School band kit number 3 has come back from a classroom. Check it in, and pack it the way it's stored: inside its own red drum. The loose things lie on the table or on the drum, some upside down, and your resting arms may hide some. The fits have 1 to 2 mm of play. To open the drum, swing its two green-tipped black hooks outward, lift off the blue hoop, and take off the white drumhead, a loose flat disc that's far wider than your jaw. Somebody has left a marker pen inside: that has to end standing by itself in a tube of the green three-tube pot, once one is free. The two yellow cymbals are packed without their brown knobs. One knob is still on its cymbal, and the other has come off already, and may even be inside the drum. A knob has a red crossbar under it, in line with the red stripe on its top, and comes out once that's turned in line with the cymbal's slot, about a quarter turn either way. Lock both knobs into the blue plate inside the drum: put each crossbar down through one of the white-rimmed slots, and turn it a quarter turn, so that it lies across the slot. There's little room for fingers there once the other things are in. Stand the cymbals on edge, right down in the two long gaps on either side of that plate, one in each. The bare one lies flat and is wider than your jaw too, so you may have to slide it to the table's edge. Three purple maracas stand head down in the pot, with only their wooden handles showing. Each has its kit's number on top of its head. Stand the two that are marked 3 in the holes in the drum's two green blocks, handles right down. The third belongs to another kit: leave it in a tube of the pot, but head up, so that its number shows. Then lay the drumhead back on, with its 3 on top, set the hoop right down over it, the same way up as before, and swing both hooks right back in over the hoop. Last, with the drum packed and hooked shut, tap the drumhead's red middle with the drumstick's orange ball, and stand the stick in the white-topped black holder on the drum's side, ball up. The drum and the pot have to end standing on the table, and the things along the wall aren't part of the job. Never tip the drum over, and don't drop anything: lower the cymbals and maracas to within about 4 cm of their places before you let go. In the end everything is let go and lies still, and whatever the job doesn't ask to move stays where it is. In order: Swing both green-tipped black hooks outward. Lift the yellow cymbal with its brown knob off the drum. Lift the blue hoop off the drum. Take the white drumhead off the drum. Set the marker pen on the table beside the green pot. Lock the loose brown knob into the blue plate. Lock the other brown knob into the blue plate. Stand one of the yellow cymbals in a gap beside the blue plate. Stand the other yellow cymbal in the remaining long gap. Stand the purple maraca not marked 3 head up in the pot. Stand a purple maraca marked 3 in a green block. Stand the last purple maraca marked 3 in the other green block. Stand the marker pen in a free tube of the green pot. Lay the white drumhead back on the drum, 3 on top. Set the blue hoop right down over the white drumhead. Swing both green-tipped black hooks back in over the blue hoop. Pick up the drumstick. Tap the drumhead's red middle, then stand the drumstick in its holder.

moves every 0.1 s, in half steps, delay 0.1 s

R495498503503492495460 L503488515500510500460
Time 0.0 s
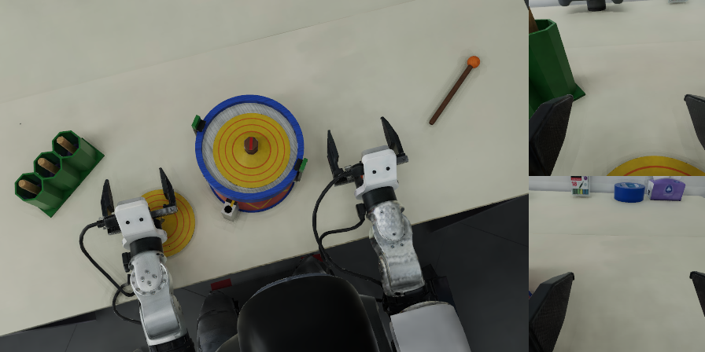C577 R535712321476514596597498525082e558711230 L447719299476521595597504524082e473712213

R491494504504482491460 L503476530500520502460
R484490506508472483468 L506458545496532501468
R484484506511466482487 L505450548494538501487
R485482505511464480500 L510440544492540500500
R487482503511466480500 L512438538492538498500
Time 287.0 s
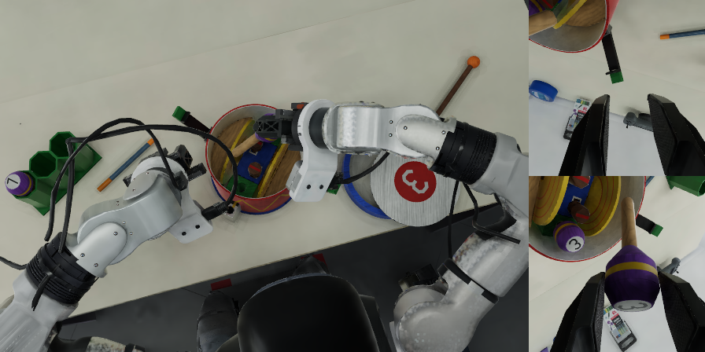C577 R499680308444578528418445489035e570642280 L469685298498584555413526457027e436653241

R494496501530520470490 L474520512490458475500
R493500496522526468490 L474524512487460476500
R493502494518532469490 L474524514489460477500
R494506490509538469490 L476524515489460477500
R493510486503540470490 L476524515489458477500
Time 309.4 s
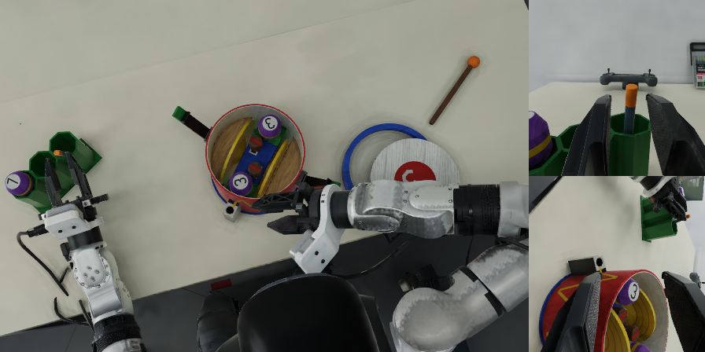C577 R498694279413550501456423547042e582653273 L422702301470476592595500531025e455707220

R540502462480496542500
R544504461480498542500
R558510463480502542500
R569512463478504540500
R551508469483502527500
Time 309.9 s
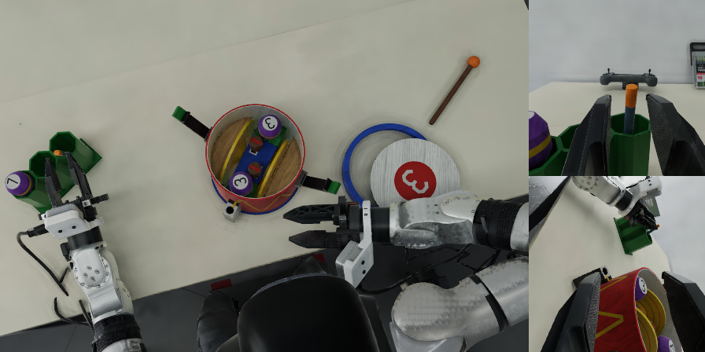C577 R508696275402521500483420558042e587656266 L422702301470476592595500531025e455707220

R554510474487504521500
R560514480487510520500
R571524478486510517500
R574524483489512512500
R576526485492514506500
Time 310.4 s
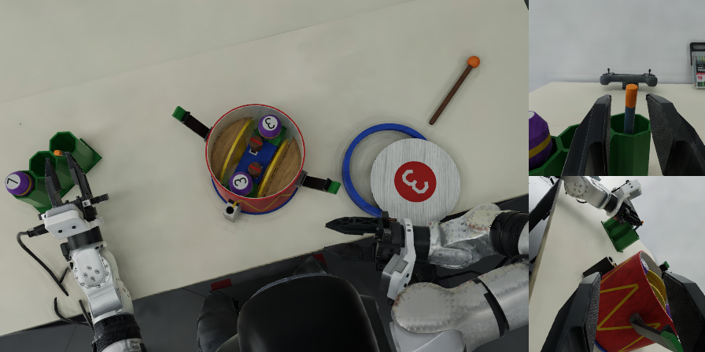C577 R522699273400506507500423563042e589658264 L422702301470476592595500531025e455707220

R579528486493516504500
R555520486493510502500
R554522490496512499500
R563526495499516496500
R578536494502520492500
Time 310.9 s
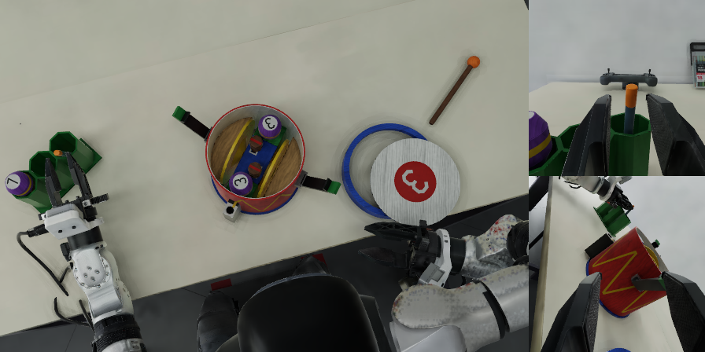C577 R536704273402503517508422563042e590659262 L422702301470476592595500531025e455707220

R581538497505522487500e509514481
R581538499508522483500e509514481
R568528506512520484500
R566528516518520484500
R572536509515522479500
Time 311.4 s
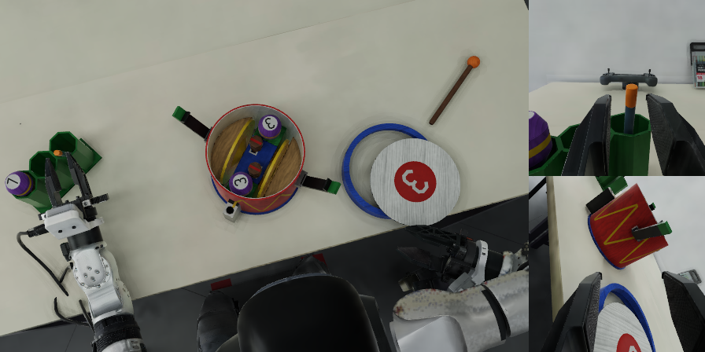C577 R552711275406510534511417554042e591662260 L422702301470476592595500531025e455707220

R559530502511518482500
R560528506513520479500
R560530514518522478500
R565532522523524473500
R558528522525522473500
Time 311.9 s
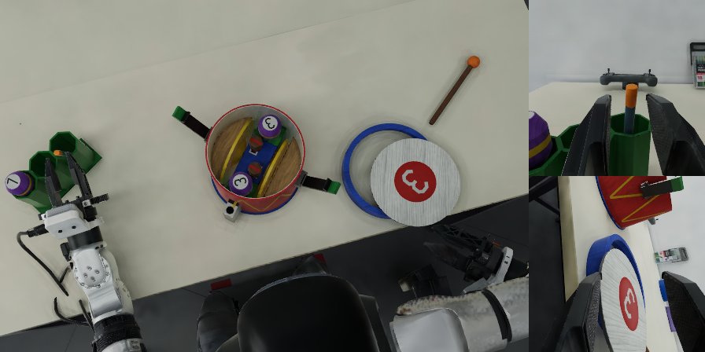C577 R564718278414518548504409542042e592665257 L422702301470476592595500531025e455707220

R544520513517516479500
R537518507513514480500
R534518504511512482500
R533518502508512483500
R530518497506512485500
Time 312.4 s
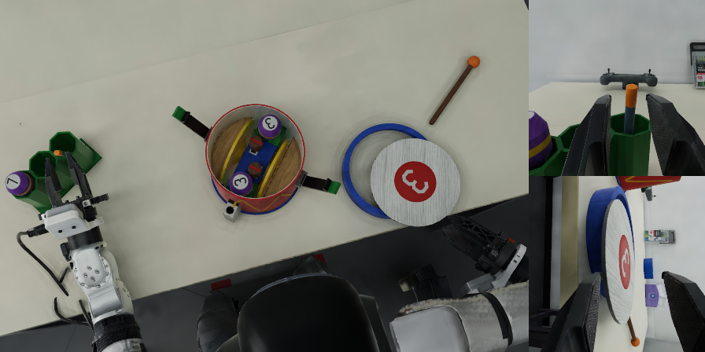C577 R572721283422520560495404526042e593668255 L422702301470476592595500531025e455707220

R522514493501508488500
R520514493500508490500
R520514493500508490500e505504481
R522516493501508488500e505506479
R521512497505508489500
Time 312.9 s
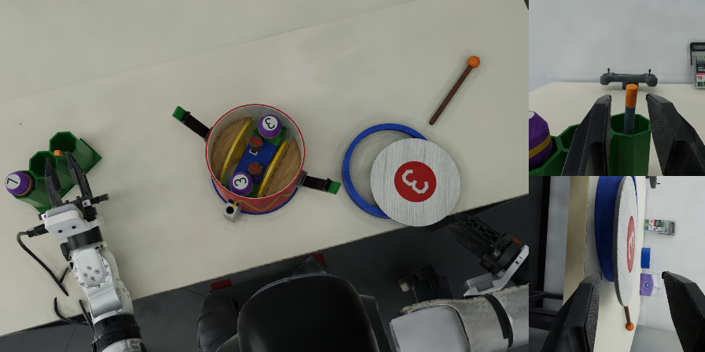C577 R576723284428523565489403521042e593669253 L422702301470476592595500531025e455707220

R513510497502504492500
R511510488497502495500
R510508486495502497500
R508508483493502496500
R506508483492502498500
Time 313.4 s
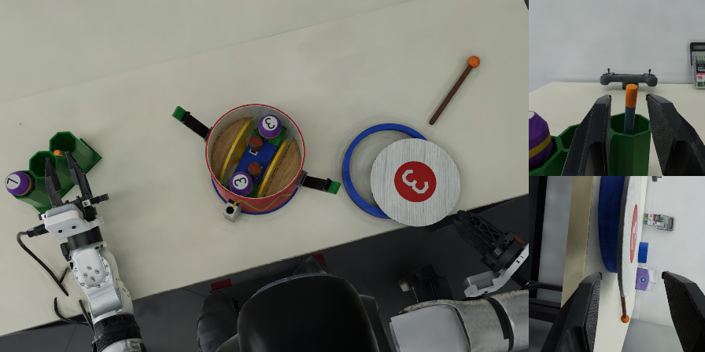C577 R577724286430522568486402517042e594670252 L422702301470476592595500531025e455707220

R506508483492502498500
R505506487
R504504491
R503502497
hold
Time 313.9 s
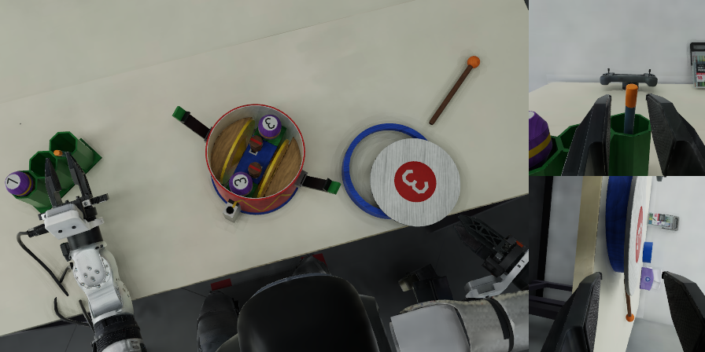C577 R577725284430524567485403520042e594670251 L422702301470476592595500531025e455707220

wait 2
R495500505
R489500512
R479500520
R475498527
R475498527
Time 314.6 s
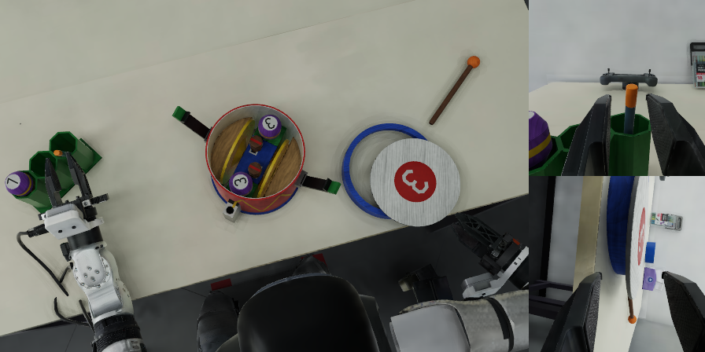C577 R576725285431526567485404521042e594669252 L422702301470476592595500531025e455707220

R476498523
R481496518
R486492515
R491486512
R491482510
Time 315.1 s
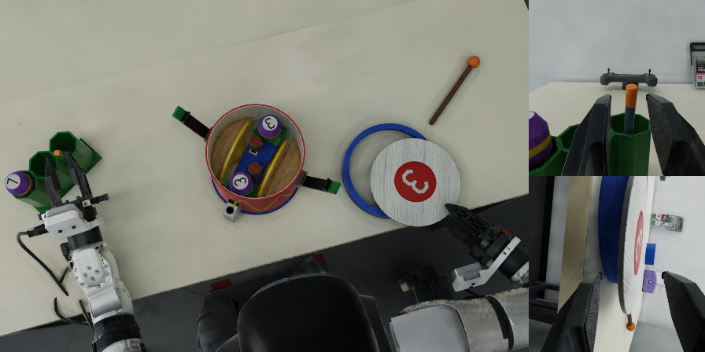C577 R573725289431526567484404522042e593667253 L422702301470476592595500531025e455707220

R492478508
R492478506e502482492
R492484506e502490492
R492488508
R489492512505496503500
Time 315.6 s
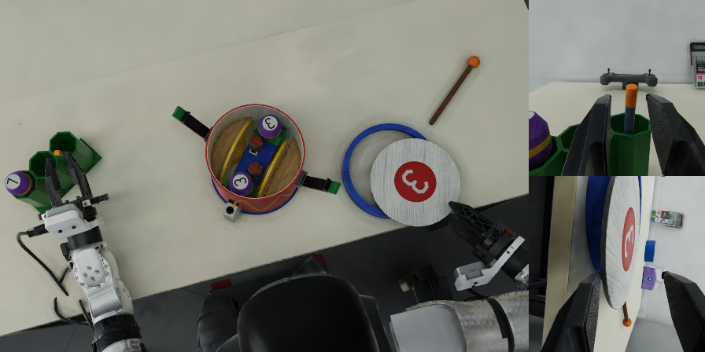C577 R573722289432527568484404522042e594664252 L422702301470476592595500531025e455707220

R493496504
R491496502502496500460
R493498502502498500460
R495498503502498500472
R498500501502498500492
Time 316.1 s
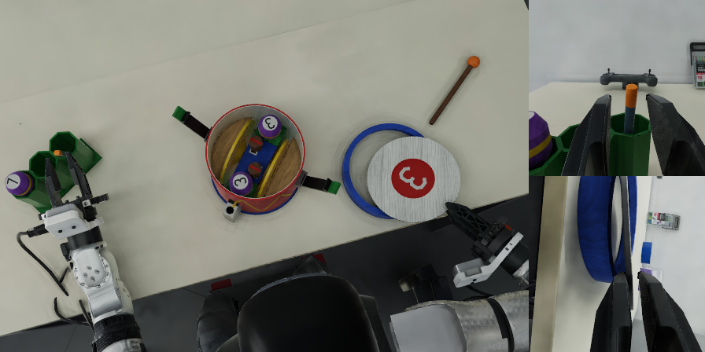C577 R572721290431526568484403521006e594664252 L422702301470476592595500531025e455707220

hold
hold
hold
R500484500
R500470500
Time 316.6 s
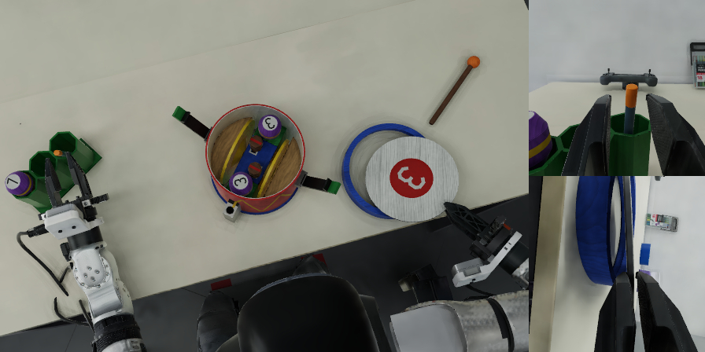C577 R572721290431525567484403520004e594663252 L422702301470476592595500531025e455707220

R498458500
R500456502
R499470504
R499484504
R501496502
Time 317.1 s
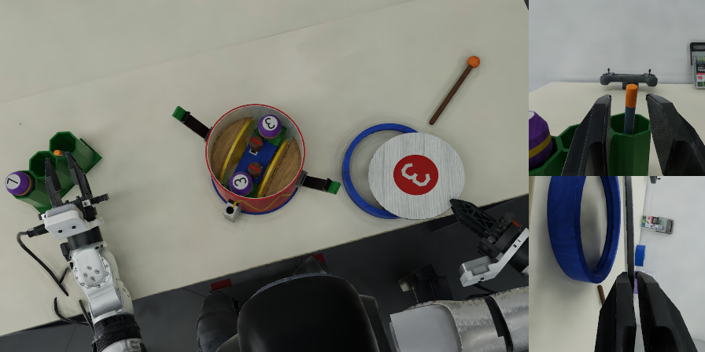C577 R572714290430526566483403520004e592657254 L422702301470476592595500531025e455707220

hold
hold
hold
hold
hold
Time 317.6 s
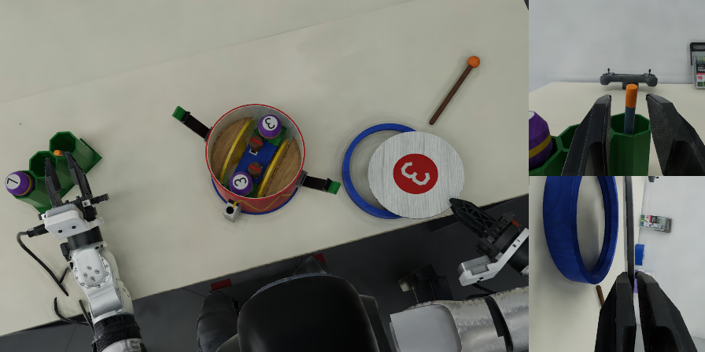C577 R571714290430525567484403520004e592657254 L422702301470476592595500531025e455707220

hold
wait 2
R481498520501496502496
R461496542504490507496
R443484556508484510496
R439478555510482511496
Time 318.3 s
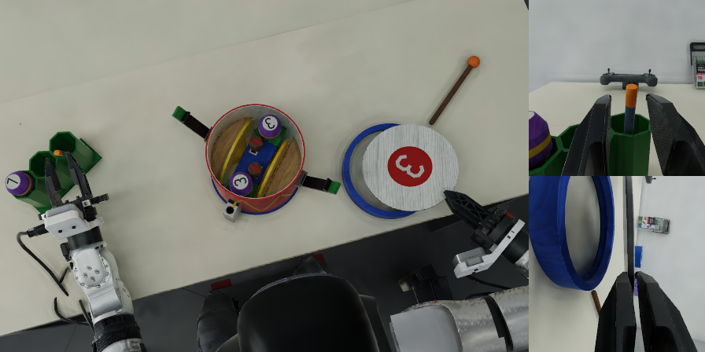C577 R568713295428522566486403518004e592658254 L422702301470476592595500531025e455707220

R441474548508480508496
R429456547509476513496
R419436546513470515496
R409416536515464516496
R406408525515462516496
